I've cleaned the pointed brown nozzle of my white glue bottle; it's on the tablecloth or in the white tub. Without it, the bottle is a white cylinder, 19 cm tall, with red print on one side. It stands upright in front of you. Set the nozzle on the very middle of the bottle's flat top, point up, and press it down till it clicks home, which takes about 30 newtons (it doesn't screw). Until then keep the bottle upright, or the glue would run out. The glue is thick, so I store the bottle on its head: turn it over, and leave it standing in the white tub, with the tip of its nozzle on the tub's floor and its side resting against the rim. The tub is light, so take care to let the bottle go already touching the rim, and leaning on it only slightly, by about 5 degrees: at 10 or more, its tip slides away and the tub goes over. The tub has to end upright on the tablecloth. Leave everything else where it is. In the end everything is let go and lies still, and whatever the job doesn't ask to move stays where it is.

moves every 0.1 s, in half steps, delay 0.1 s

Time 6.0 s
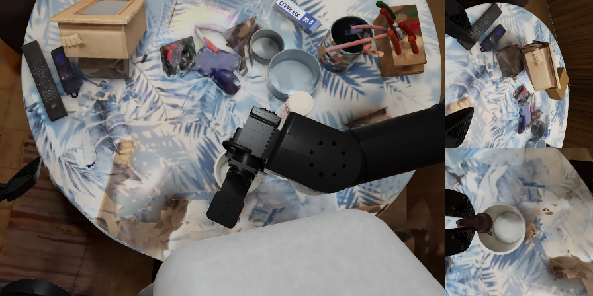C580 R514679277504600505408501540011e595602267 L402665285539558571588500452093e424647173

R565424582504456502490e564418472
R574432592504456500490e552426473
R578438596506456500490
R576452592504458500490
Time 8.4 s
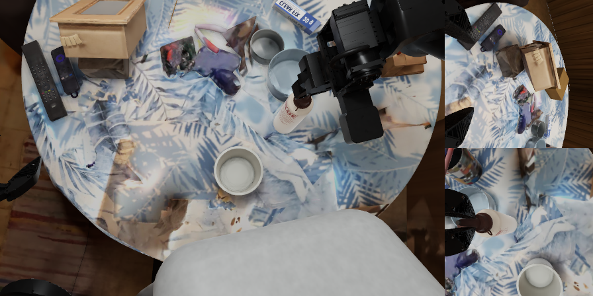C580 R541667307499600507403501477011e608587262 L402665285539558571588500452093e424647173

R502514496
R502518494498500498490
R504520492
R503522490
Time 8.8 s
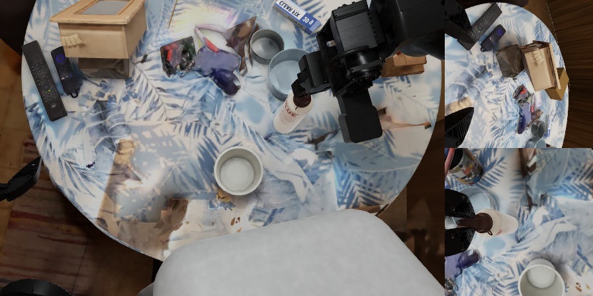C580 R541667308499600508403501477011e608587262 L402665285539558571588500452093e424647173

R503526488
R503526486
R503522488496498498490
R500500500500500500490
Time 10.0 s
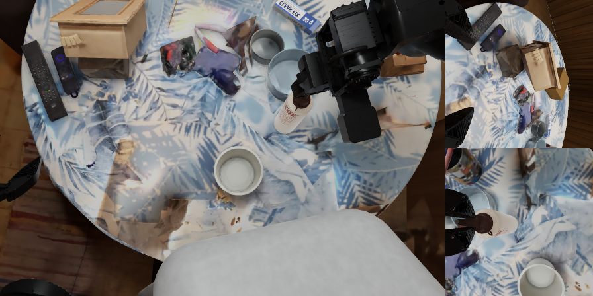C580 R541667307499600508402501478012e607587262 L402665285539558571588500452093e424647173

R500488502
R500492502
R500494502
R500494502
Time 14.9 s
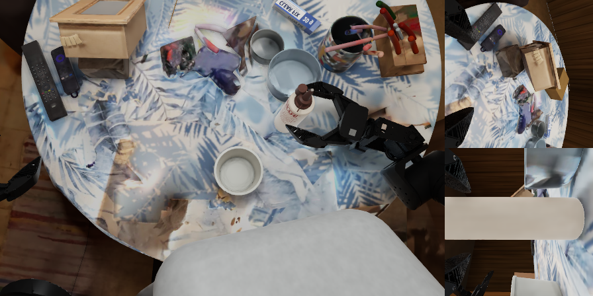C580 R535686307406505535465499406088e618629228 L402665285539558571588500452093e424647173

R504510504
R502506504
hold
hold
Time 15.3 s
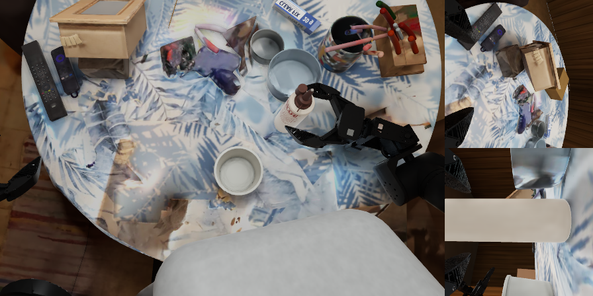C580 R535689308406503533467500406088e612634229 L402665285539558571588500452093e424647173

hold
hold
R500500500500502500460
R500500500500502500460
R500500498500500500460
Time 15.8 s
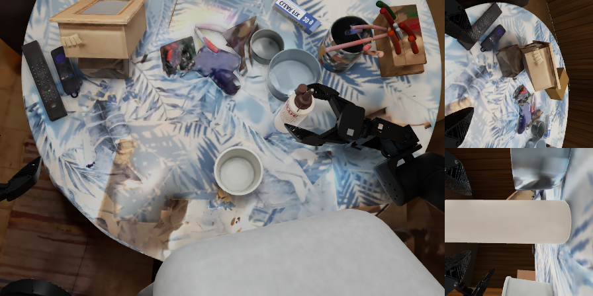C580 R535689308406502534466500406073e612634229 L402665285539558571588500452093e424647173

R500500500500500500460
R500500500500500500460
R500500500500500500460
R500500500500500500460
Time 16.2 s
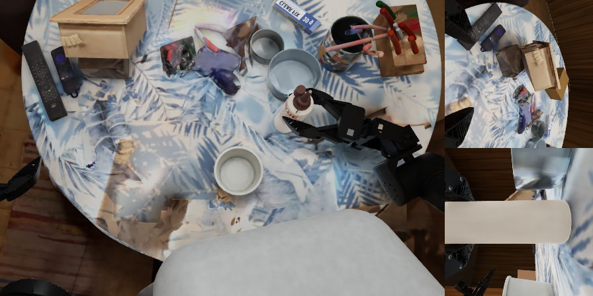C580 R535689308406502534466500406052e613634229 L402665285539558571588500452093e424647173

R500500500500500500460
R500484500
R500468500
R498446500488500507490
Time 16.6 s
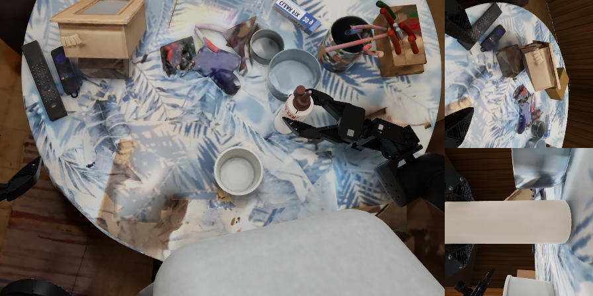C580 R535688307406503534466499406052e614632229 L402665285539558571588500452093e424647173

R494432502479500513490
R488436497465500520490
R484448493454500527490
R481454489448500529490
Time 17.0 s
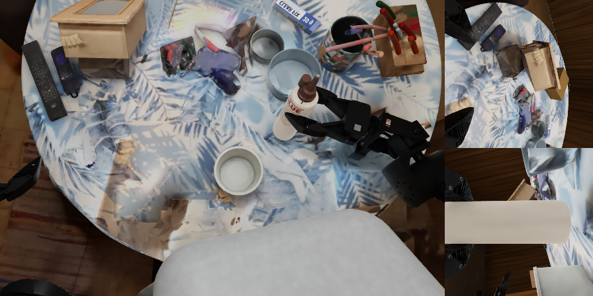C580 R534679307406502534467475409052e621625226 L402665285539558571588500452093e424647173

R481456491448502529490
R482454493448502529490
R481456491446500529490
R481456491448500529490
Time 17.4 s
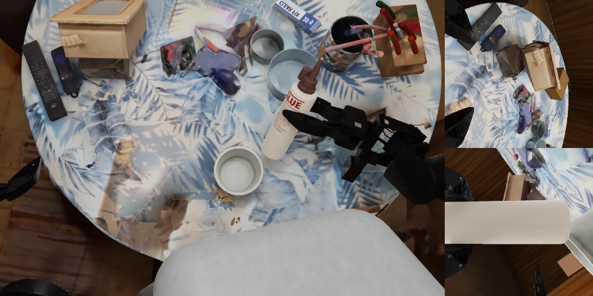C580 R531674304407498536473438426052e625620224 L402665285539558571588500452093e424647173

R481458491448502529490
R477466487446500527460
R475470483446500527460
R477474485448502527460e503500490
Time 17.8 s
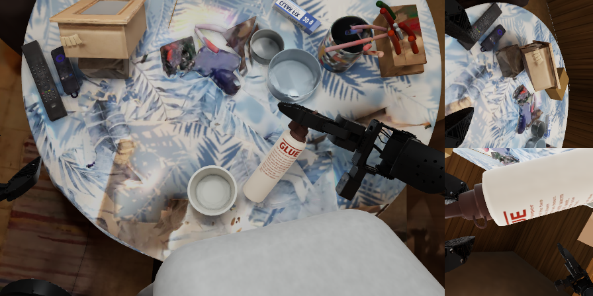C580 R527667302408494539491407464032e627616223 L402665285539558571588500452093e424647173

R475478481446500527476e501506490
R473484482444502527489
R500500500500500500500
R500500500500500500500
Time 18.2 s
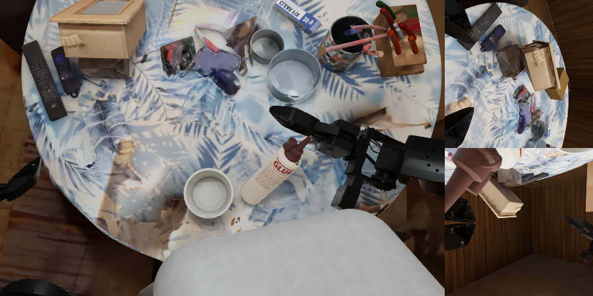C580 R523664299410493542506400496000e628616222 L402665285539558571588500452093e424647173

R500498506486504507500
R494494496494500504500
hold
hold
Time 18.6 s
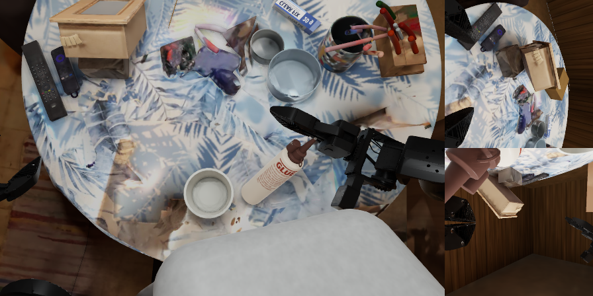C580 R523664299410493543507400498000e628616222 L402665285539558571588500452093e424647173

hold
hold
hold
hold
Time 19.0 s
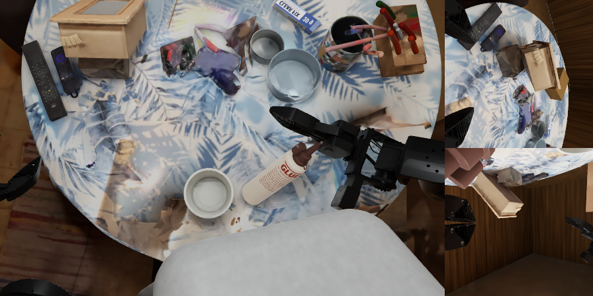C580 R523664299410493543507400498000e628616222 L402665285539558571588500452093e424647173

hold
L518502499498504498500
L538504498498508498500
L582508495496520496500
L614514491492526494500e483476477
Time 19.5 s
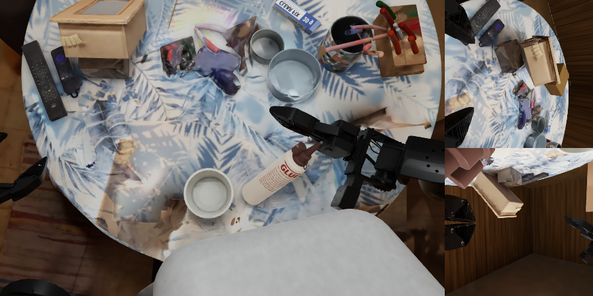C580 R523664299410493543507400498000e628616222 L408666285543558569586498448093e424646172

L630518488490530493500e473472478
L633520486490532493500
L637520486492532492500
L637520486492532492500
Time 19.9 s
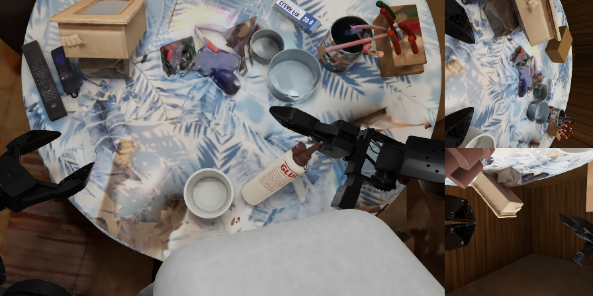C580 R523664299410493543507400498000e628616222 L433669283558560555573490433093e420643170

L635522484492530492500e461492518
L635524484492530492500e460496528
L635526478492530492500
L633526482492530492500
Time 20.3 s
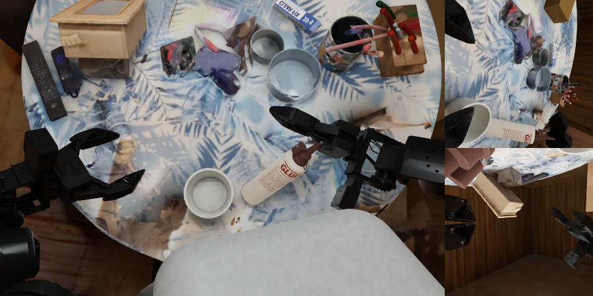C580 R523664299410493543507400498000e628616222 L459674280571559539558483420093e414642174

L633528480492530492500
L631530478494528494500
L633532476494526492500
L633534474492526492500
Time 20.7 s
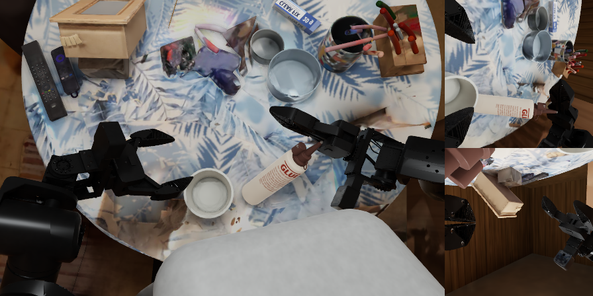C580 R523664299410493543507400498000e628616222 L485680277579557521541476412093e412647186

L629538474492526494500
L629538474494526494500
L615534475494524494500
L603528478494520494500
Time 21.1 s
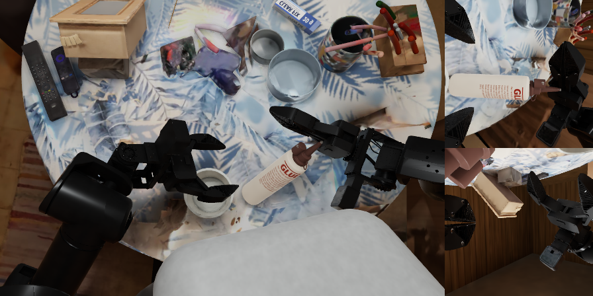C580 R523664299410493543507400498000e628616222 L510688272584555504525470408093e416653199

L571520488498514496500
L546512491498508496500
L520506497
L508502500
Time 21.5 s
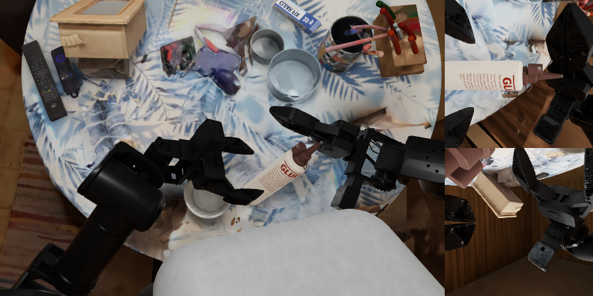C580 R523664299410493543507400498000e628616222 L523691269585552496516467407093e421657206

hold
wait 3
L506504502
L512506499
L524516499
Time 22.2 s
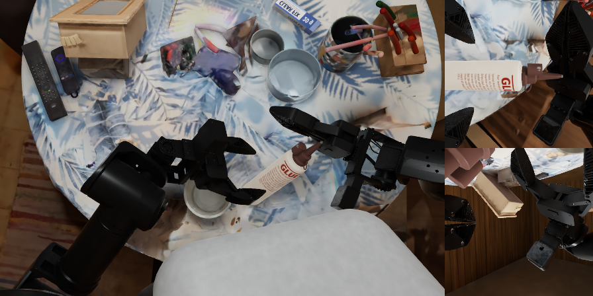C580 R523664299410493543507400498000e628616222 L524692269585552496516467407093e423657206

L536522498
L544526495500500502500
L546528495
L540524494
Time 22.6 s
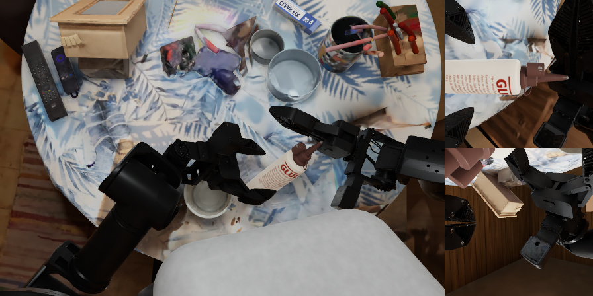C580 R523664299410493543507400498000e628616222 L531697269585553497517468407093e427659207

L532520496
L522512499
L514508499
L506504500500500500460
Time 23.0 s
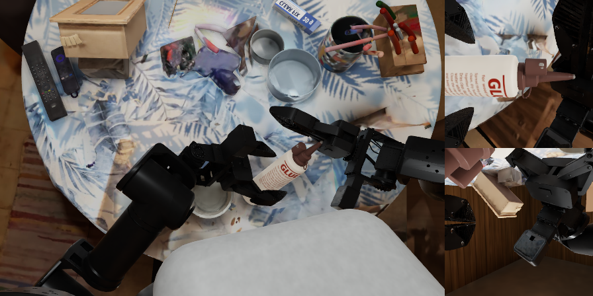C580 R523664299410493543507400498000e628616222 L537700269585553496516467407093e430660208

L502502500500498500460e490498507
L500500500500500500460e490498507
L498502498500502502460
L498500500502500500460
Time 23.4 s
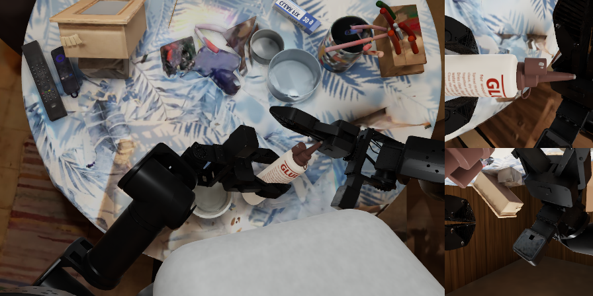C580 R523664299410493543507400498000e628616222 L537700269585553496517467407055e430660209

L498500500502500500460
L498500500500500500460
L498500500500500500460
hold
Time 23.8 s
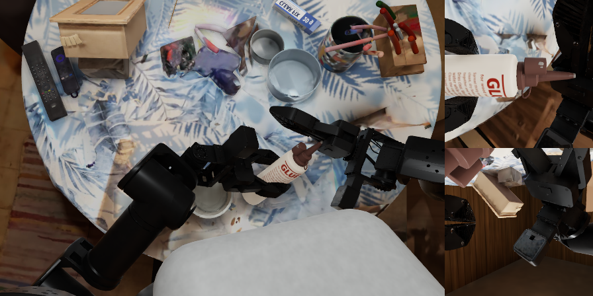C580 R523664299410493543507400498000e628616222 L537700269585553497516468407053e430660209

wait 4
R510500503 L498494502
R521502509 L494488502
R545504513498502498514 L490472505
R565506514498506496507 L488456507
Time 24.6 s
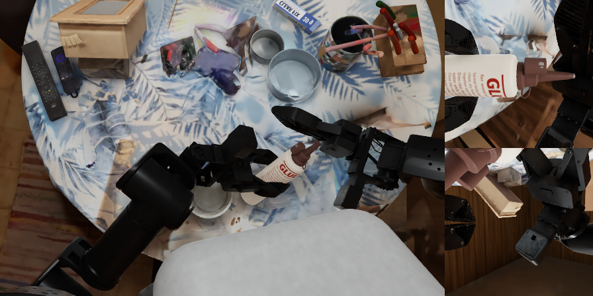C580 R525664299410492543508400499001e628615221 L536700269584554497517467407052e429659209

R584510503495512490524 L489446513506502500490
R589512489493514486520 L487446517512504501490
R593514476491516487539 L485448525522510505490
R592514470491518487529 L486452531531514508490
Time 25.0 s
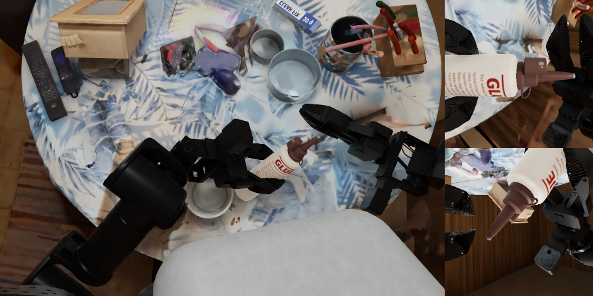C580 R541666299413500550501400502025e632608215 L532692271583556498517473405052e426658213

R594516466489520485540 L488454539541518512490
R592514468489518485530 L489458543549522515490
R578512471491514489540 L487458543551524517490
R569512478493514490528 L486460541551524517490
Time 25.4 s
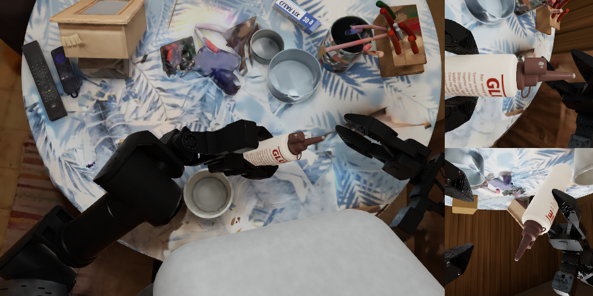C580 R560668293421512560492401509069e636597204 L528684280577564507506503400052e418655224

R545508483496510492518 L486460537551524515490
R529506488496506494507 L484464533551522517490
R514502495 L482466529551522517490
R508502498 L483466523551524517490
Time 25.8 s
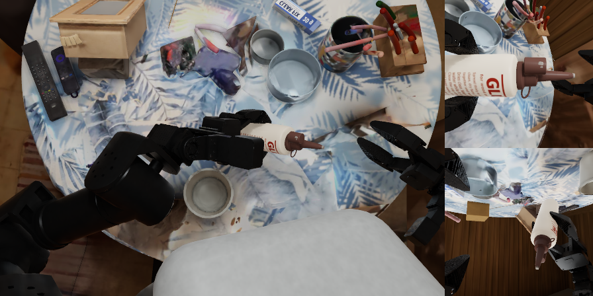C580 R568669290425517564488401512092e637591200 L524678289570568520489538408052e409647234

L479470521551522517490
L479470517551522517490
L479474511549522519490
L479474509551522519490
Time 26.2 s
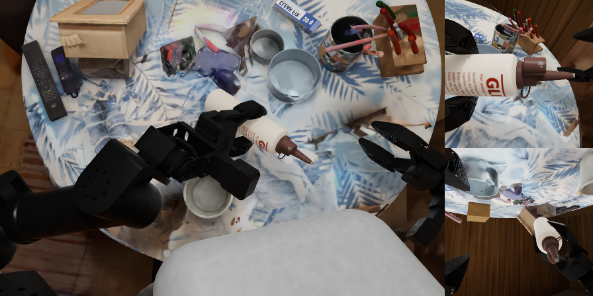C580 R568669290425517564488402513092e637591200 L519672294565567535469565431052e400638238

L476476503551522517490
L474478500549522517490
L474480494547520517490
L475480491549520517490
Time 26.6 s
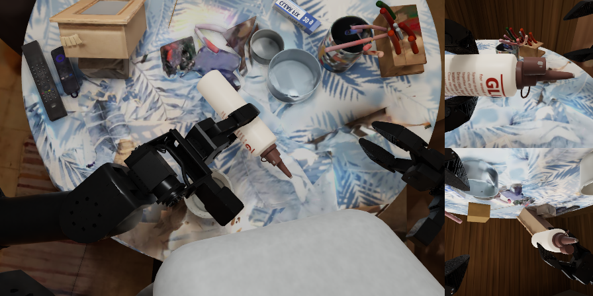C580 R568669290425517564488402513092e637591200 L513667295563560549451580465052e392630238

L477484483549522517490
L477490479547522517490
L478490475547520517490
L478492471547520519490e476476463
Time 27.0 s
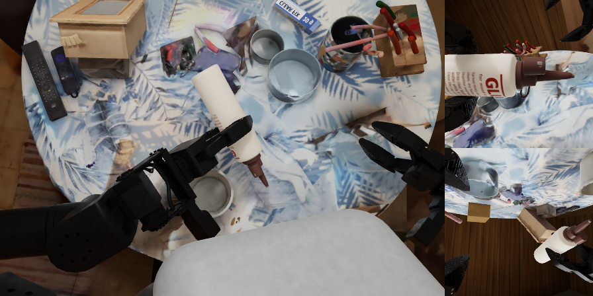C580 R568669290425518564488402513092e637591200 L508663293565548560438579503052e385622233

L480496467547520519490
L480496469547518517490
L484498463547518517490
L483502457547518517490
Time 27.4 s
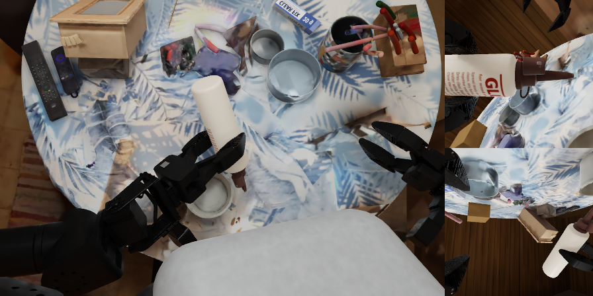C580 R568669290425518564488402513092e637591200 L505661287568534565432561540052e381617227

L485504453547520517490
L487504451547520517490
L489504449547518517490
L489502447547518515490
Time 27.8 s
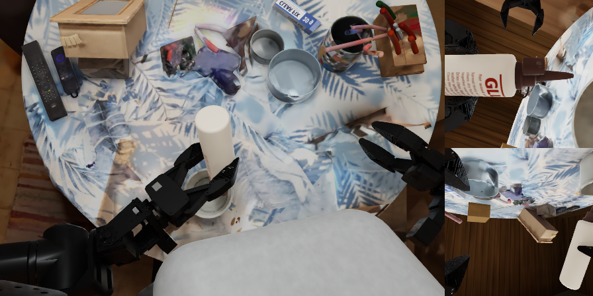C580 R568669290425518564488402513092e637591200 L502661277574519564434532567052e379614223

L489504453541518514490
L490504461537514514490
L494500474525510509490
L497496484514506503490
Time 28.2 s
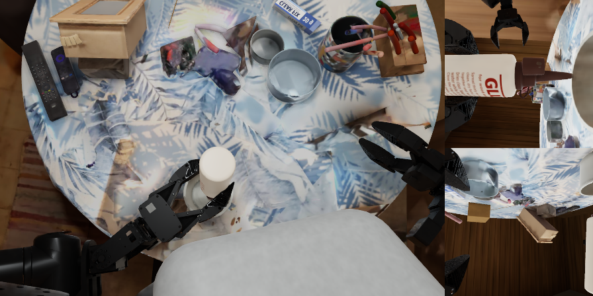C580 R568669290425518564488402513092e637591200 L500662268580510559441504580052e378613221

L500494492508502502490
L500494498
L502494500
L504490500
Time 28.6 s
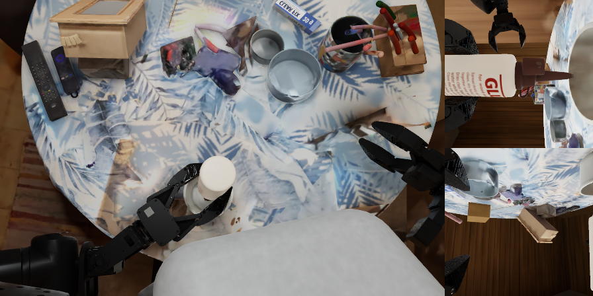C580 R568669290425518564488402513092e637591200 L500663266581509558442498582052e378612221

L504490500
L504490500
L502494500
L502496500
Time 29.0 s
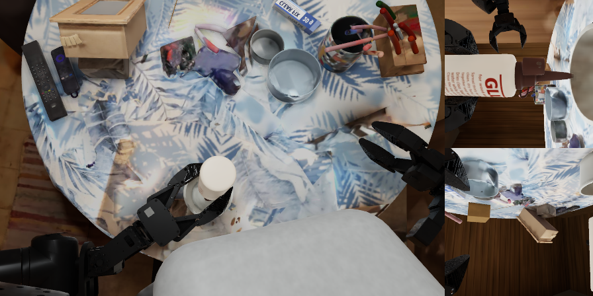C580 R568669290425518564488402513092e637591200 L500662266581509558442499581052e378612221

hold
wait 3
L500510500
L500520500
L500550500500500498490
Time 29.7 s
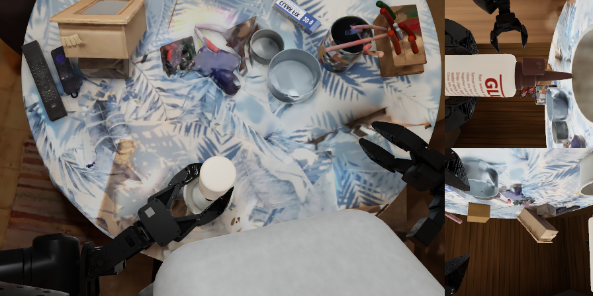C580 R568669290425518564488402513092e637591200 L500662266581508558442499581052e378613221

L500570498
L500582498
L500578498500502500490
L500566500
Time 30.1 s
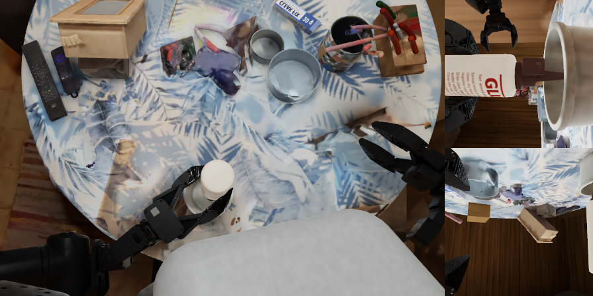C580 R568669290425518564488402513092e637591200 L500675266581506558442500582052e382623221

L500558500
L502540502
L506528502
L508516504
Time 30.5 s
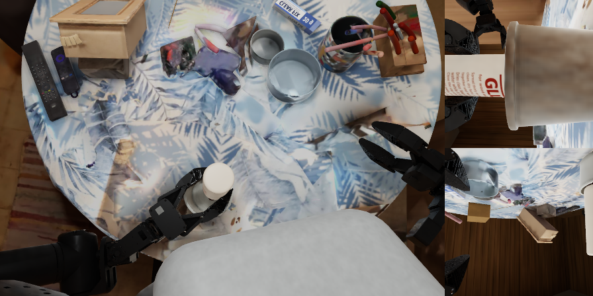C580 R568669290425518564488402513092e637591200 L501684267582506557443499582052e386629220

L508508508
L509506510
L507506510
L504504508
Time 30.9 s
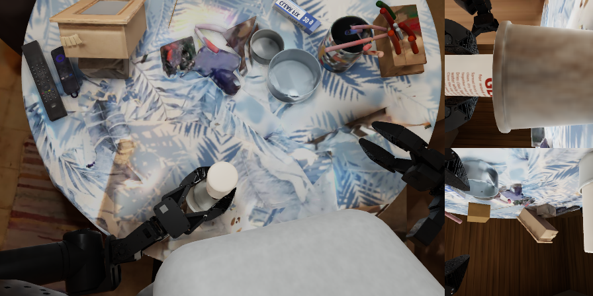C580 R568669290425518564488402513092e637591200 L503686267582506557443500582052e388631221

L502502506
L500502504
L500502504
L500500504
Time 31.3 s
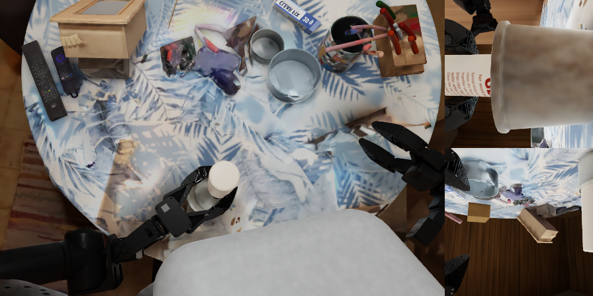C580 R568669290425518564488402513092e637591200 L503686268582506557443500582052e388632221

L498500504
hold
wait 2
L502502504
L506502506
